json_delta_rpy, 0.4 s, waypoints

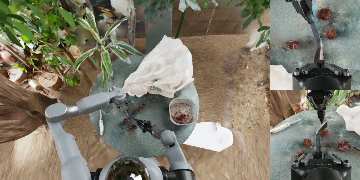R 360 -39 65, 52 64 -57, 76 -65 -2, 23. L 466 53 80, 6 -12 -99, -44 89 -13, 0. Camera 61 -25 1313, 41 0 -91, -2 -100 -1

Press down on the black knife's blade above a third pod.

{"right": {"position": {"x": 10.0, "y": -2.1, "z": -2.4}, "rotation": {"roll": 0.5, "pitch": -0.1, "yaw": 0.9}, "grip": 0.00}, "left": {"position": {"x": 9.5, "y": -2.7, "z": 0.2}, "rotation": {"roll": -0.5, "pitch": -0.5, "yaw": 0.2}}}
